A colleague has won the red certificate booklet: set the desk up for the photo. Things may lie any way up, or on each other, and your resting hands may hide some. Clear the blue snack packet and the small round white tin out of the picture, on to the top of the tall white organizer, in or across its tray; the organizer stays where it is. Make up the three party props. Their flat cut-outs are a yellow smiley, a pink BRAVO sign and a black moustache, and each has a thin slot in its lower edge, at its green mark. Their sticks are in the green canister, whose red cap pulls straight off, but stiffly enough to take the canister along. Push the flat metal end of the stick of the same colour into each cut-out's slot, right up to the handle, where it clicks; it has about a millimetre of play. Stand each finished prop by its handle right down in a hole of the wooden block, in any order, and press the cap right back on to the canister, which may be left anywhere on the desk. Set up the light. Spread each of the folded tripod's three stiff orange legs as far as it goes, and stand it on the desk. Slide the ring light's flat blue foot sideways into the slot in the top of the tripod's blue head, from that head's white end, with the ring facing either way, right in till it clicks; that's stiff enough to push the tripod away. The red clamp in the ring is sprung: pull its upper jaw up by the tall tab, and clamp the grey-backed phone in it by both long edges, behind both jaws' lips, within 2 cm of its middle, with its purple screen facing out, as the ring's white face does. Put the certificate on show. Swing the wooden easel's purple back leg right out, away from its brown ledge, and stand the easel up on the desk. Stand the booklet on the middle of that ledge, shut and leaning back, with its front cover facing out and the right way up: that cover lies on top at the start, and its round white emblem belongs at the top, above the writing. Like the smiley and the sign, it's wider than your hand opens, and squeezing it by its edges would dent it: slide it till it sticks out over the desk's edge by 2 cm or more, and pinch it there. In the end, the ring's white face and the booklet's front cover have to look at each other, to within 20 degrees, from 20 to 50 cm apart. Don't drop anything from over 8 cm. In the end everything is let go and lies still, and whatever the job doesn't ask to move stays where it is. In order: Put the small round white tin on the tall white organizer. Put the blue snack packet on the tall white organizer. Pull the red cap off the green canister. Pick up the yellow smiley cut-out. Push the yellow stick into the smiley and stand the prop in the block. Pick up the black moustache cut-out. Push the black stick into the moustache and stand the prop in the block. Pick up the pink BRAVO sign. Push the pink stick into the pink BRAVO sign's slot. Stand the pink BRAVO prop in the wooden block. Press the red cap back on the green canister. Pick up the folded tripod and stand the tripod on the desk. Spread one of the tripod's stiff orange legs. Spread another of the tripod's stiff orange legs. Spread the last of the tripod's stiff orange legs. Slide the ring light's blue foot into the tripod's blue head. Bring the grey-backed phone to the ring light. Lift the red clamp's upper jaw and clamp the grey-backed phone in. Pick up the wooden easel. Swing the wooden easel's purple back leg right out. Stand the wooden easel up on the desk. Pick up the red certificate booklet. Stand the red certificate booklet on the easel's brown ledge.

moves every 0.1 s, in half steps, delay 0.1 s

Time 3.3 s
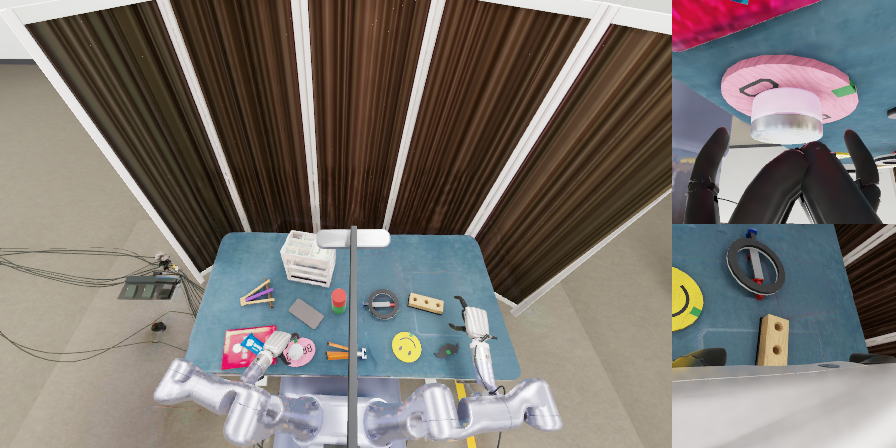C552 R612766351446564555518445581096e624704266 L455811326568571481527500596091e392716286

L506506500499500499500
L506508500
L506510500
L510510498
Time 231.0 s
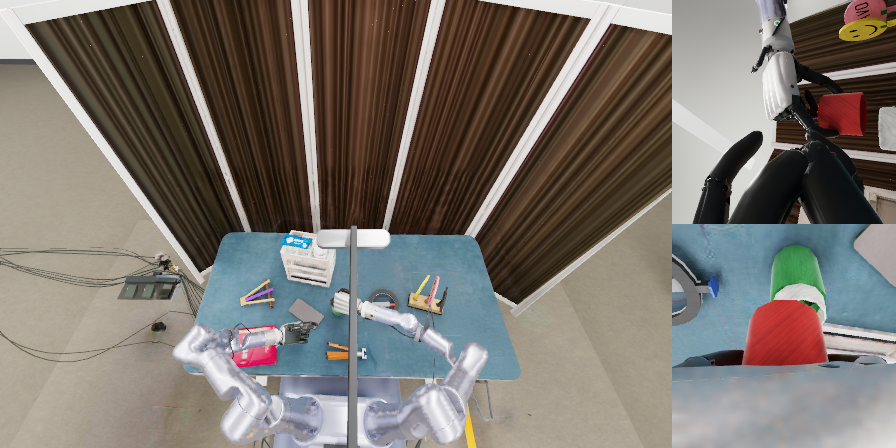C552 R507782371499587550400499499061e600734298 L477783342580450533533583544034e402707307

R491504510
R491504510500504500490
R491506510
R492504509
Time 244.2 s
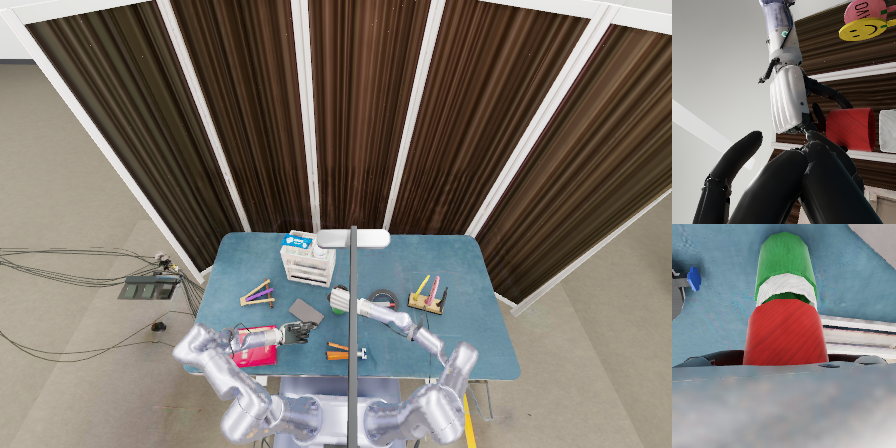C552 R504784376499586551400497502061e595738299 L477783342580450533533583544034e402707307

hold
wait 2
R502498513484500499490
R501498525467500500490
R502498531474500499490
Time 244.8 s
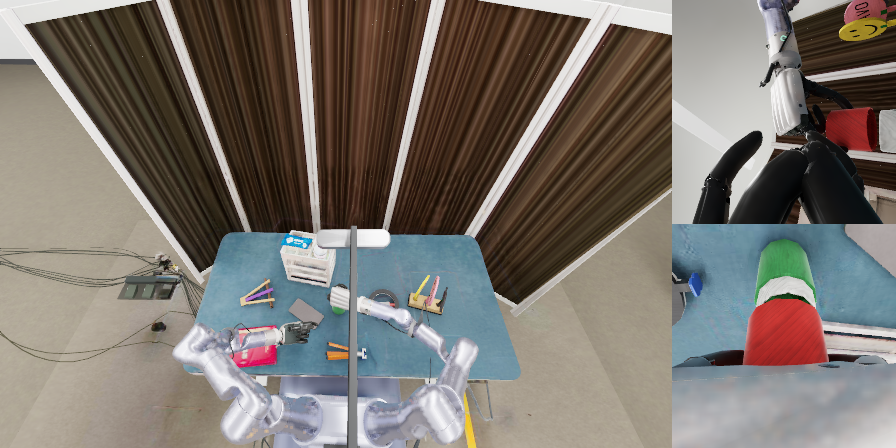C552 R504784377499590543400497503061e595735303 L477783342580450533533583544034e402707307

R498504520482498500490
R497514506490498499490
R499514501
R497514497
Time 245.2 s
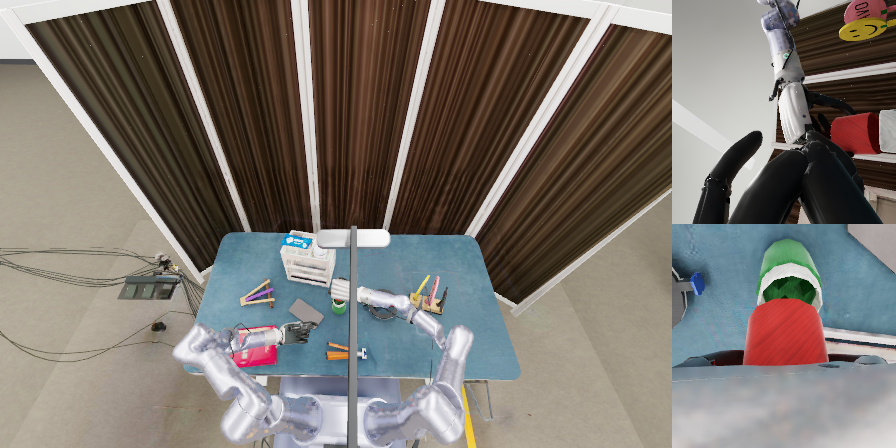C552 R504785381499595533400498503061e592729309 L477783342580450533533583544034e402707307

R500508494
R501502490
R501502487
R502502489
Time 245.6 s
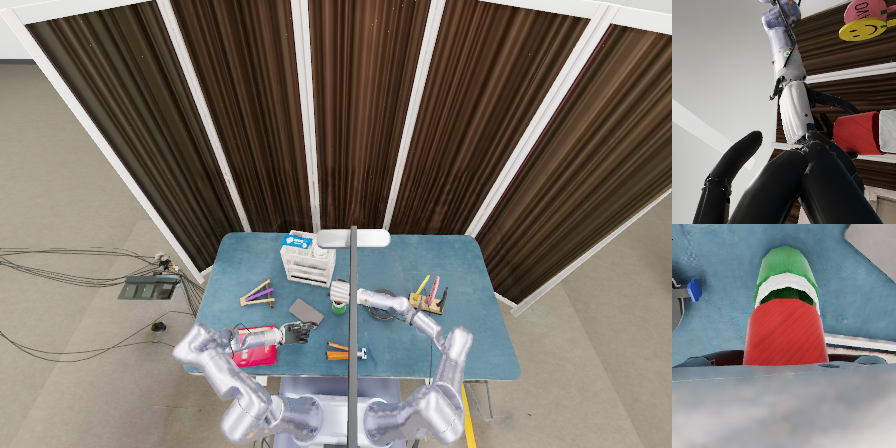C552 R504787379499595532400498503061e592730309 L477783342580450533533583544034e402707307

R503502494
hold
hold
hold
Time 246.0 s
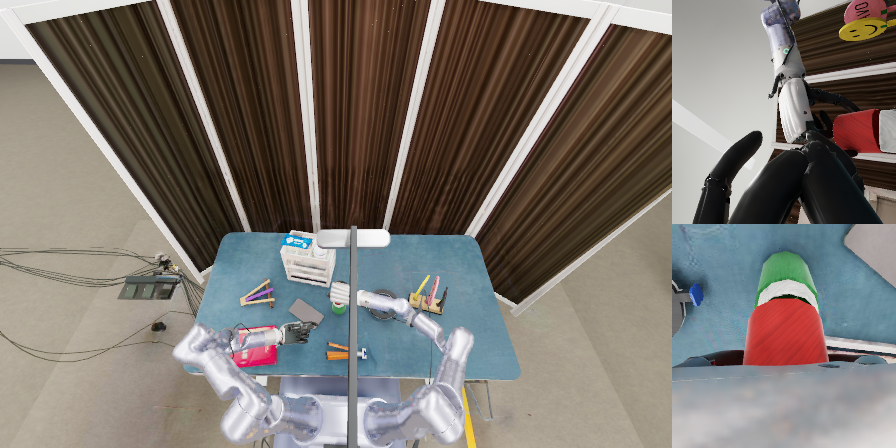C552 R504787378499595532400498503061e593731308 L477783342580450533533583544034e402707307

R501504496510500501490
R501506493520500502490
R499508489521500500490
R501510490521502500490
R501512490521502500490
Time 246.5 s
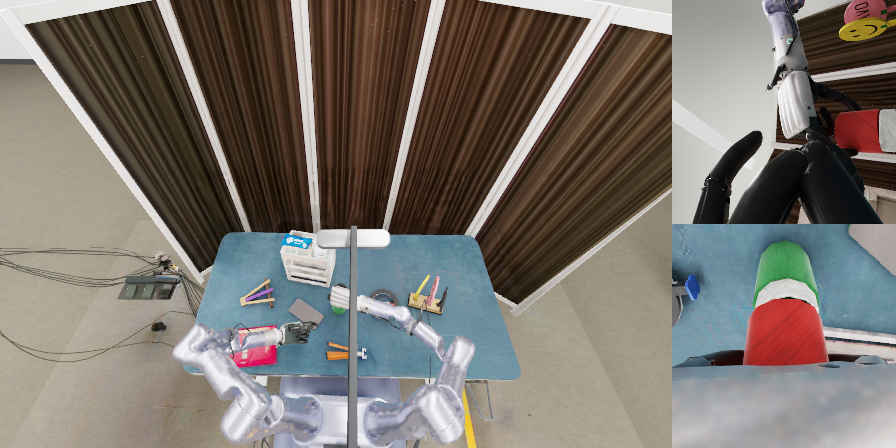C552 R504787377499589546400497502061e593737302 L477783342580450533533583544035e402707307

R504514490521502500490
R503518494511500499490
R503520497
R503518497
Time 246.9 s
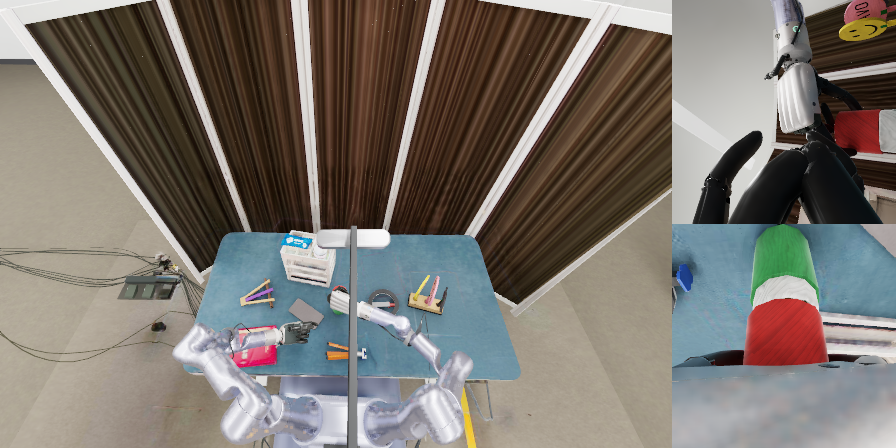C552 R504787377498582557400496502061e591745294 L477783342580450533533583544035e402707307

R503516494
R503516494
R504516496
R503516494
R503516494
R504516496
R504516496
R503516494
R504516496
R504516496
R504516496
R504516496
R503504497
R501490499499500499490
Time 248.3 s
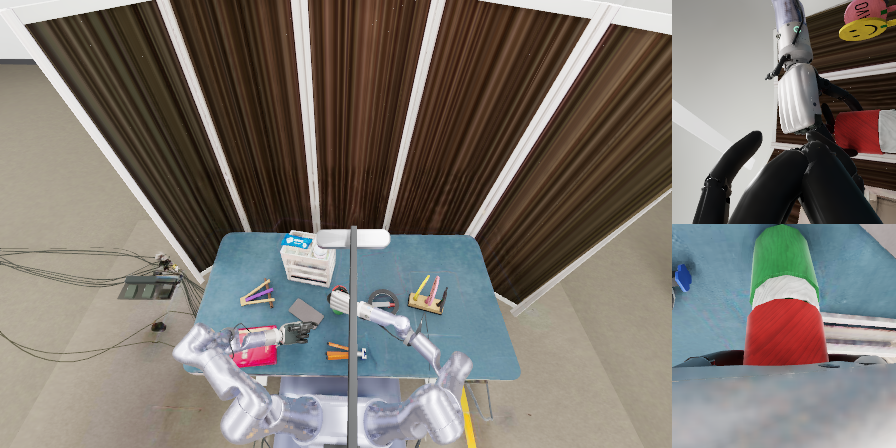C552 R504787377498583556400496502061e591745294 L477783342580450533533583544035e402707307

R501480496
R501470496500500497490
R501482499
R500494503
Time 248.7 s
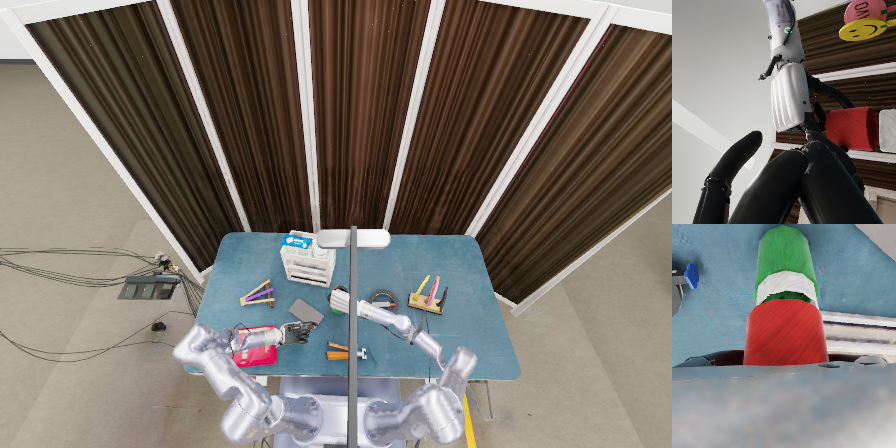C552 R504784376499583555400497503061e595741296 L477783342580450533533583544035e402707307

hold
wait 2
R500500500500516500490
R501500499500532500490
R500498497503536500490
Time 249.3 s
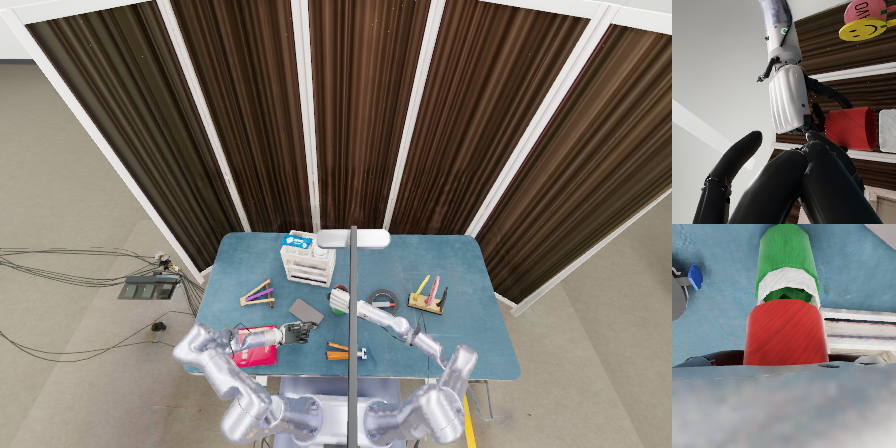C552 R504784376503584555401497511061e595740298 L477783342580450533533583544035e402707307

R504500501501538499490
R501500499500538500490
R500500497500538500490
R497502495499538501490
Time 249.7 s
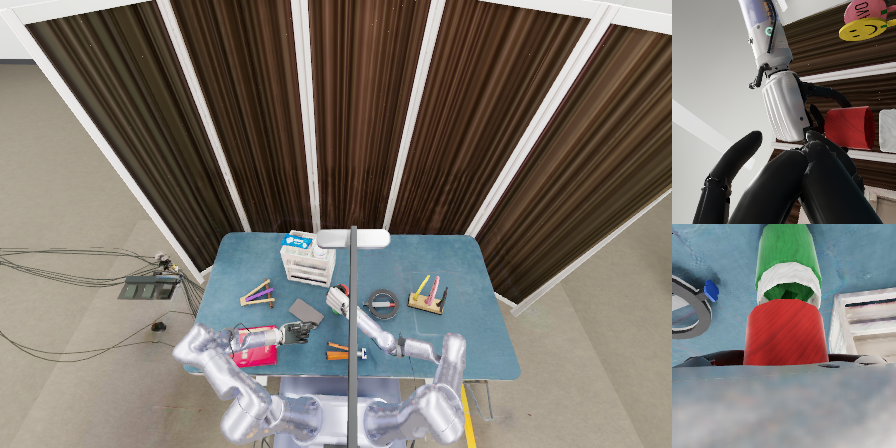C552 R505783376519582553407498537061e590737305 L477783342580450533533583544035e402707307

R497502495499538501490
R498502496499522501490e458512511
R499500499499506501490e489494512
R503498503
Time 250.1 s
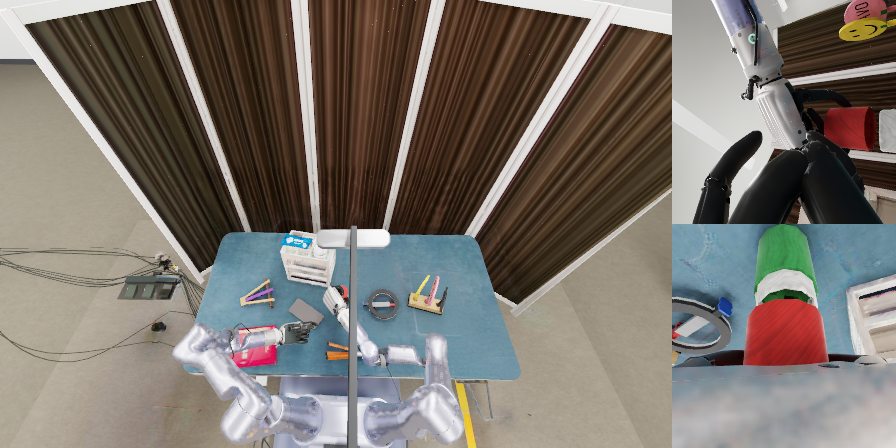C552 R504784375528583548416497555061e579742306 L477783342580450533533583544035e402707307

hold
hold
R497504500504500496490
R493508499509500490490
R488512495511500488490
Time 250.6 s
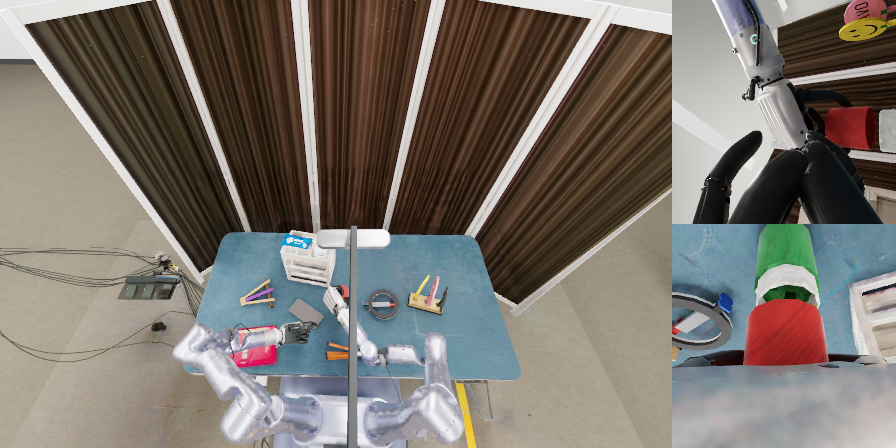C552 R504784376531581550416498555061e578742306 L477783342580450533533583544035e402707307

R490508496510500492490
R496502499e488490513
Re495484517
hold
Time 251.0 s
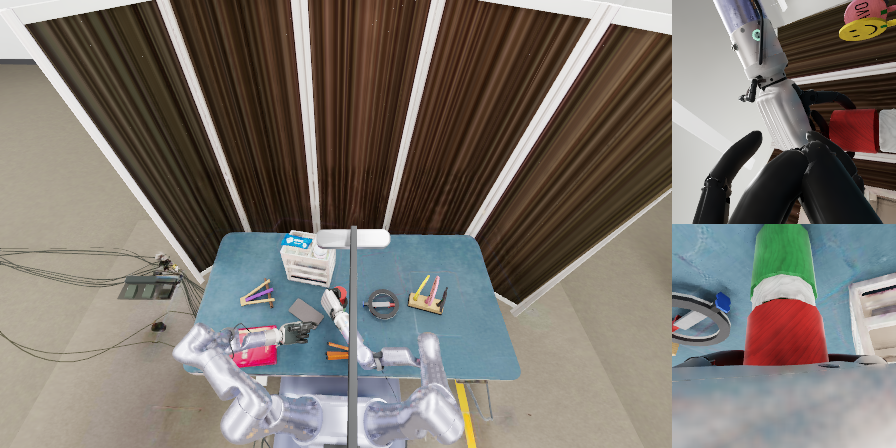C552 R502786375534577554416499555061e575743307 L477783342580450533533583544035e402707307

hold
hold
R500506497499500499490
R500510497
R500514497
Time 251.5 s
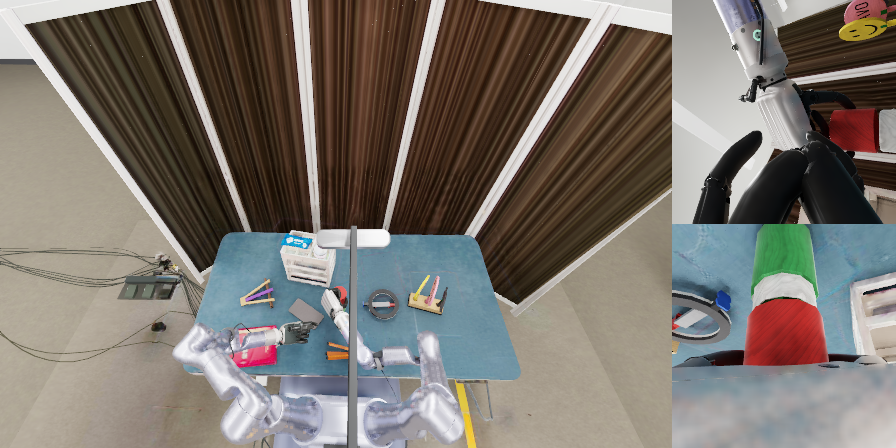C552 R503786375535577554416500555061e574742308 L477783342580450533533583544035e402707307

R499514499e491492510
R499510499e492490512
hold
hold
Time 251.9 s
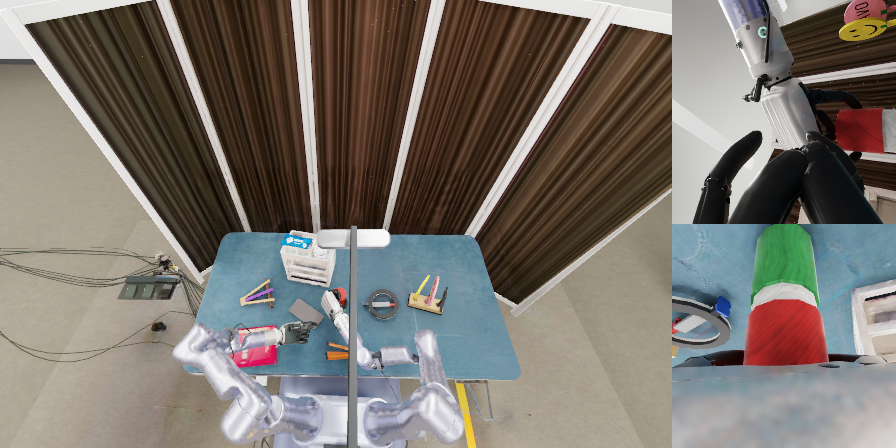C552 R502788375535577553416500555061e573741309 L477783342580450533533583544035e402707307

hold
R501508501
R500514500
R500514497
R501518496e492492509
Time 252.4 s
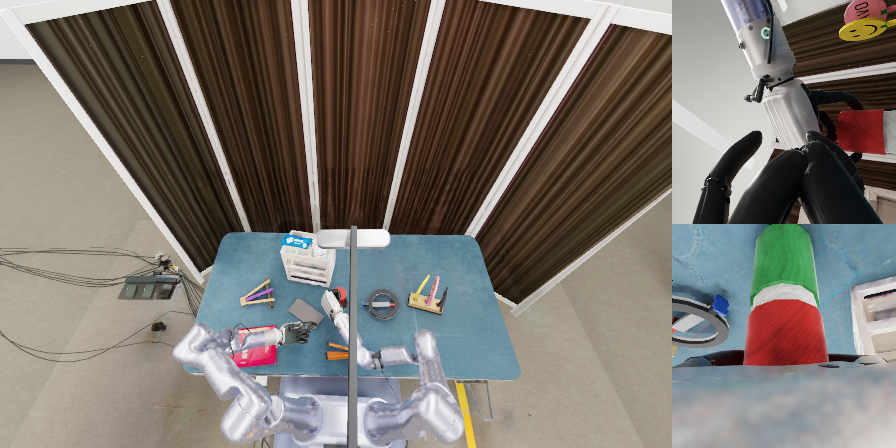C552 R502788376535576555416499555061e573742309 L477783342580450533533583544035e402707307

R501524496e489490512
R503524494
R502528491494500497490
R502534491494500497490
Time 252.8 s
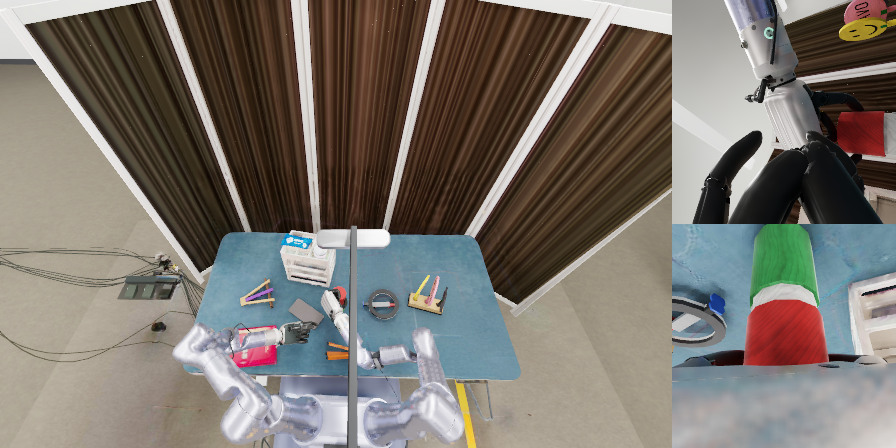C552 R502788376535575556416498555061e572740310 L477783342580450533533583544035e402707307

R502532491491500498490
R504532490490500499490e495494506
R505532488490500499490
R504532487489500498490
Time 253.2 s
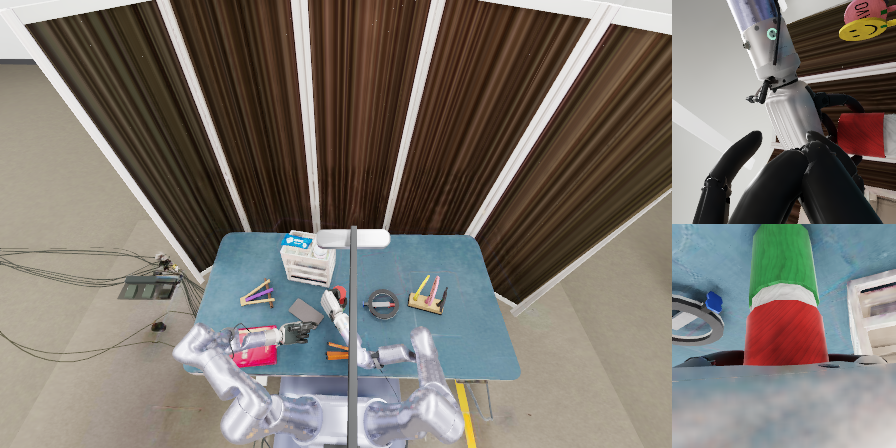C552 R502788377535574558416497554061e571740311 L477783342580450533533583544035e402707307

R504532487489502498490
R505532486490502499490
R505532486490500499490
R504532487490500499490
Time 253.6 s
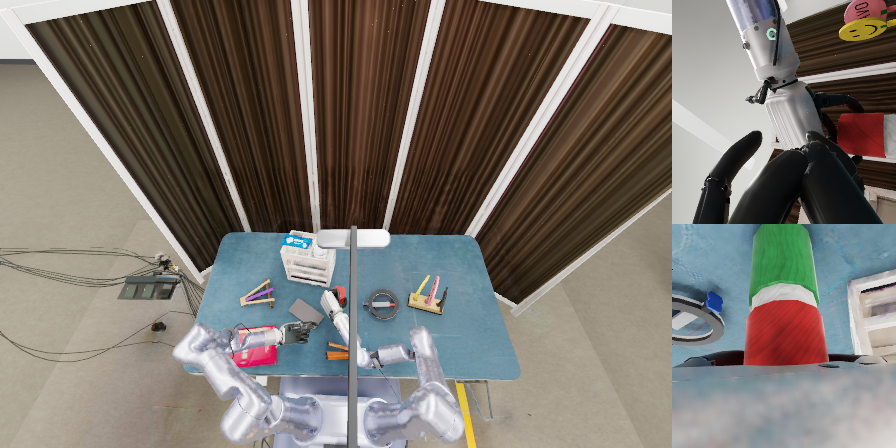C552 R502788377535574558416497555061e570740311 L477783342580450533533583544035e402707307

R504532487490500499490
R504532487490500499490
R504532487490500499490
R504532487489500498490
R504532487489500498490
R504526490494500497490
R502520491498500496490
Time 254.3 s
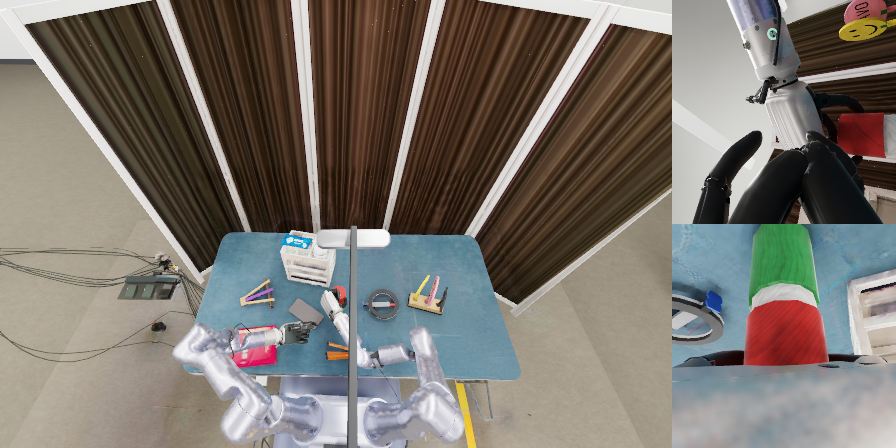C552 R502788377535573558416497554061e570740311 L477783342580450533533583544035e402707307

R501516493498500496490
R501512493498500496490
R501512490e488490511
R502512489e489488512
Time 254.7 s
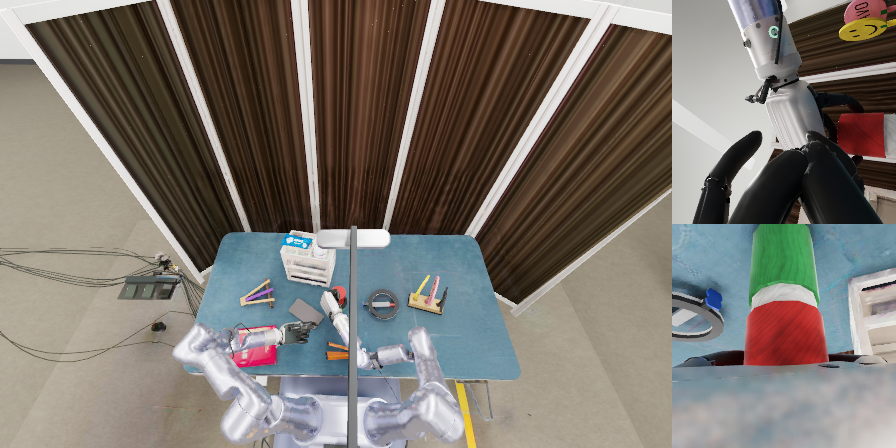C552 R502789377537572559416498554061e570740311 L477783342580450533533583544035e402707307

R498512493
R498512496
R497512497
R497512497
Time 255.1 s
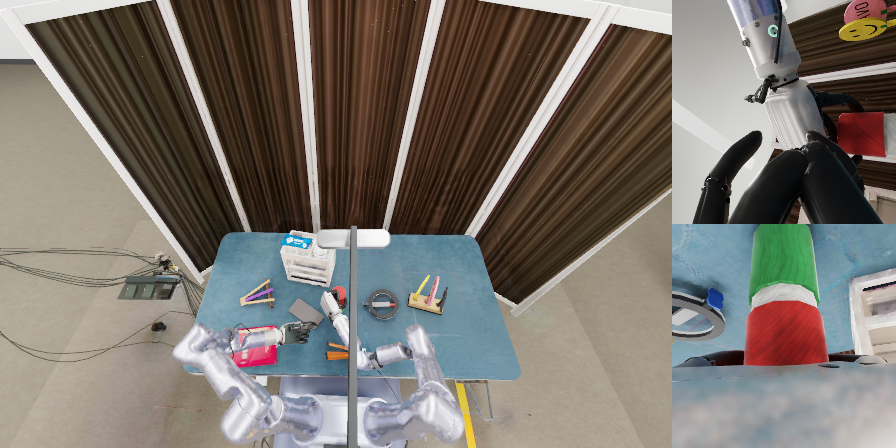C552 R502789376537571559416498555061e568738313 L477783342580450533533583544035e402707307

R498512496e491490510
R503512494e492488512
R505512494
R505512494
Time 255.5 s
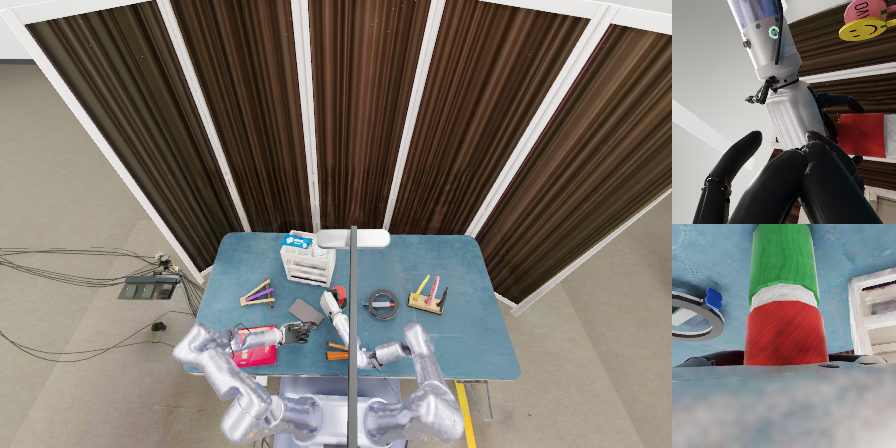C552 R502789377537571560416498554061e567737314 L477783342580450533533583544035e402707307

R503512494
R500512494
R500512494
R500512494e493496505
R501512496e493496505
R501512496
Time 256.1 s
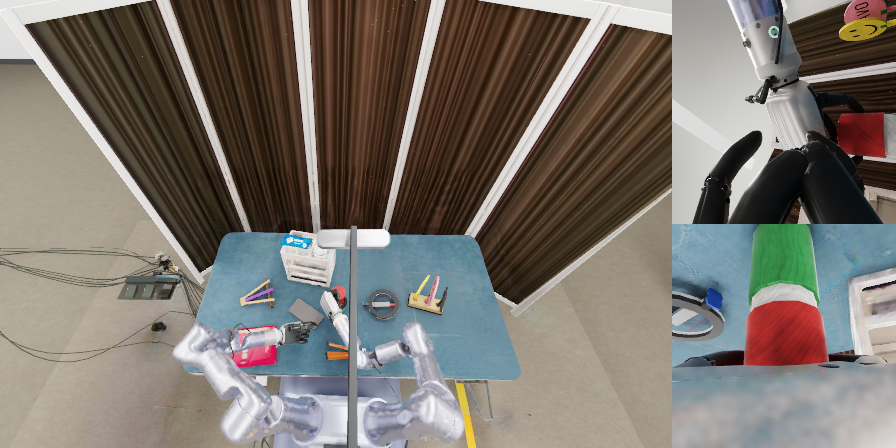C552 R502789377537571559416498555061e567736315 L477783342580450533533583544035e402707307

R500512494
R500512494
R500512494
R501512493
R501512493
R501512496
R501512496
R500512494
R500512494
R500502497
R500494500497500497490
R503490503493500502490
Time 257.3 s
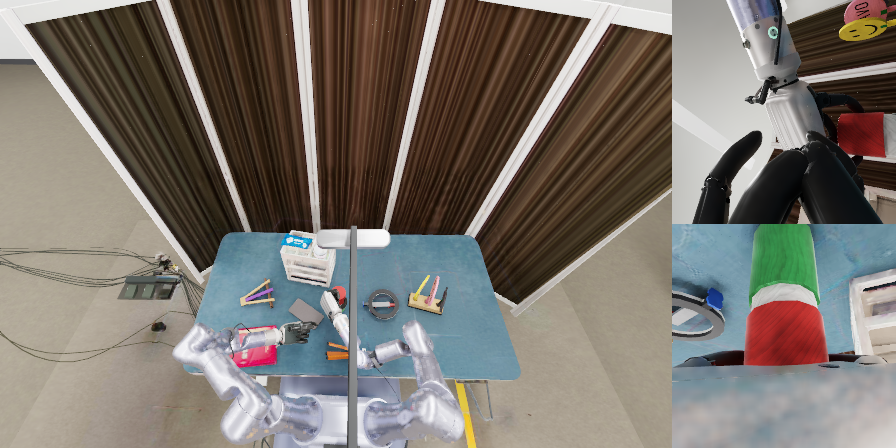C552 R502788377538572559416499555061e567735315 L477783342580450533533583544035e402707307

R503486505489500509490
R508488510484500518490
R512492511480500522490
R513496512481500518490
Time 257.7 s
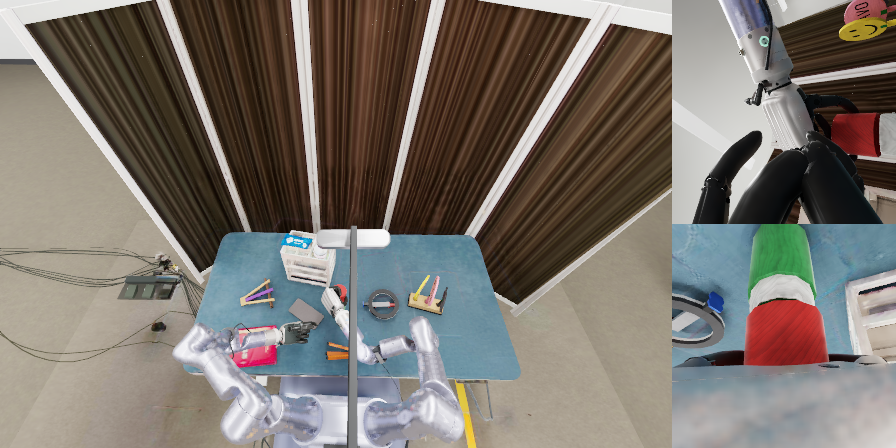C552 R503786378531580552416497555061e571731317 L477783342580450533533583544035e402707307

R509500508484500515490
R503508503492500509490
R500514500
R500512497
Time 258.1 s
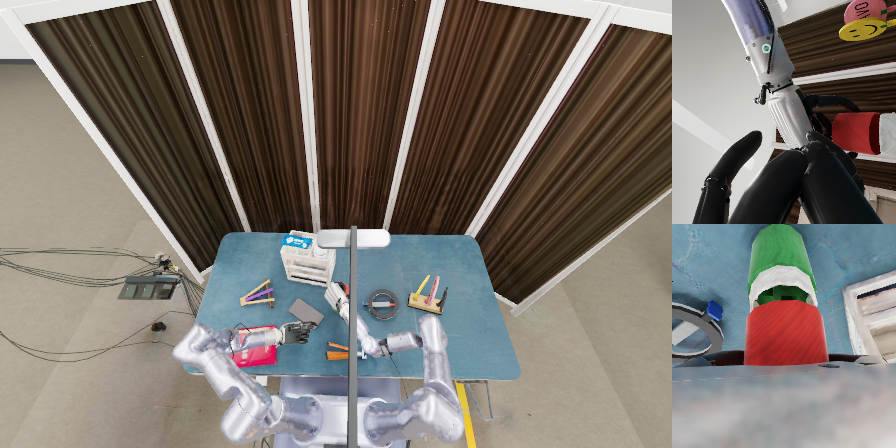C552 R505787380523586545417494555061e576728317 L477783342580450533533583544035e402707307

R497506495
R494504495
R493504493
R493500493
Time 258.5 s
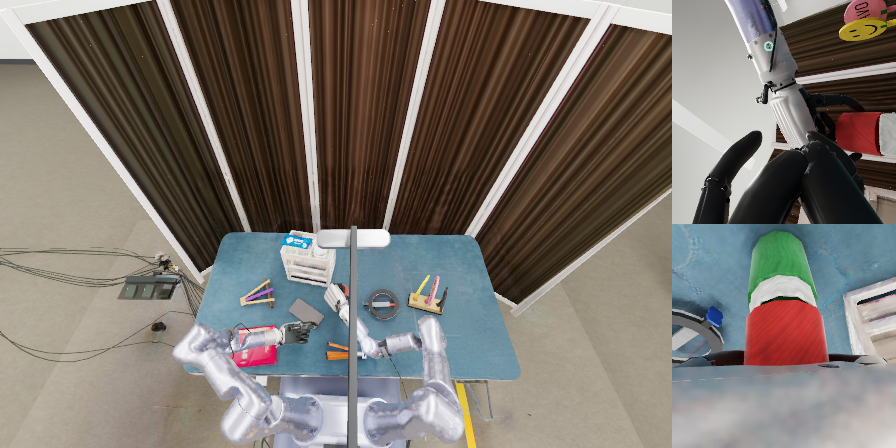C552 R504788379523587544417494555061e576730317 L477783342580450533533583544035e402707307

R496500496
R496500496
R497500497
R497500497
R497500497
R497500497
R497500497
hold
R496504496505498494490
R494506495511498488490
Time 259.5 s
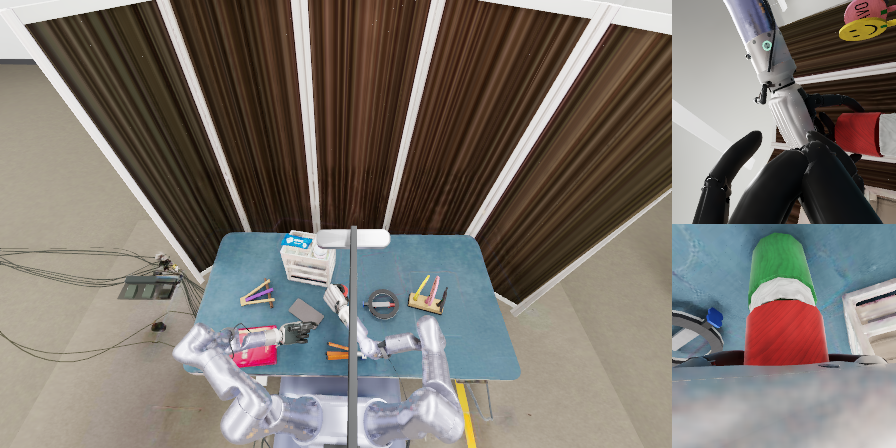C552 R503788378524586545417494555061e575730317 L477783342580450533533583544035e402707307

R494506495512500487490
R496504496511502488490
R494506495512500487490
R495508493512500487490
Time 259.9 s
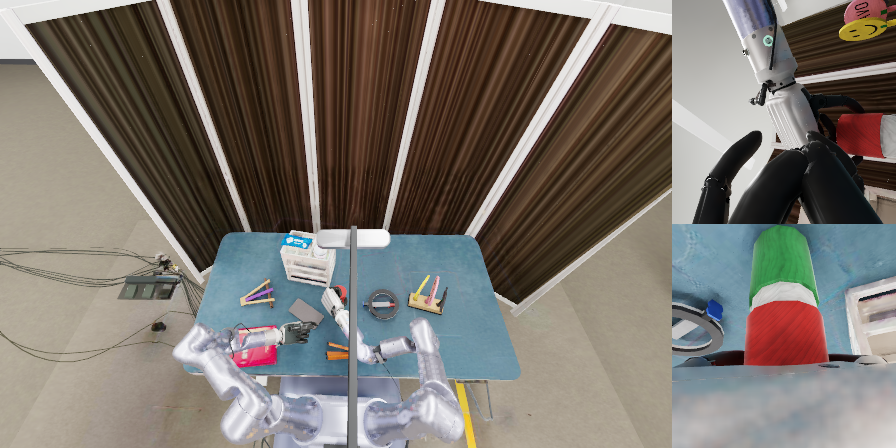C552 R502788377532579553416497555061e570733316 L477783342580450533533583544035e402707307

R495510493511500488490
R498512493511500488490
R500514494504500493490
R501518496e486496504
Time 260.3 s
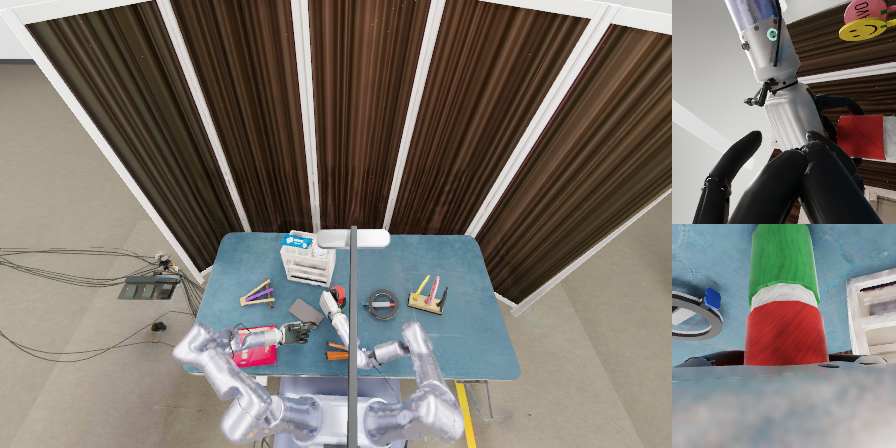C552 R501788377537571560416499554061e566736315 L477783342580450533533583544035e402707307

R501518496e488494505
R501516496
R503516494
R503516494
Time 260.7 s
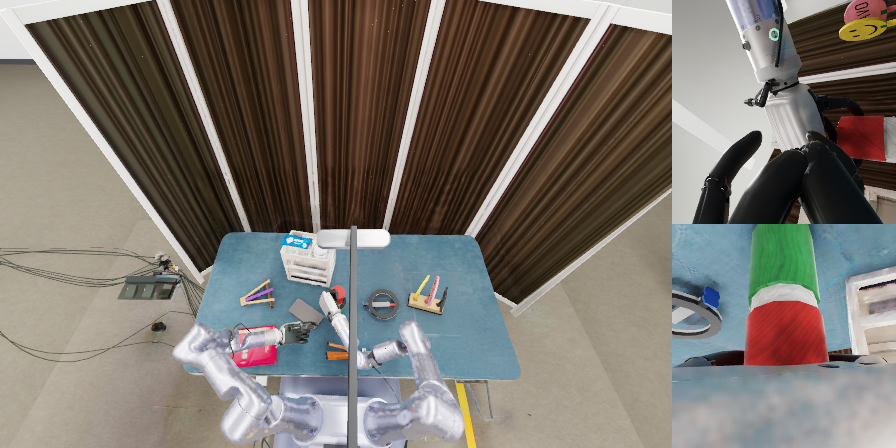C552 R501789377538570560416498554061e564735316 L477783342580450533533583544035e402707307

R503516494
R503516494
R503516494
R503516494
R503516494
R503516494
R503516494
R503516494
R503516494
R501508496
R501500499
R500496500496492499490
R499494501499484499490
R503494503501474499490
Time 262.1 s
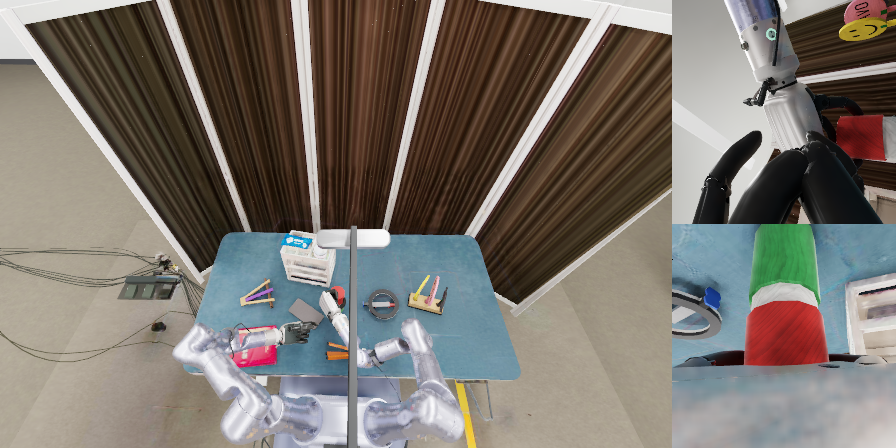C552 R501788377536572560414500551061e567732317 L477783342580450533533583544035e402707307

R504498501500466500490
R506500503501468499490
R506502503503474497490
R504506501503486497490
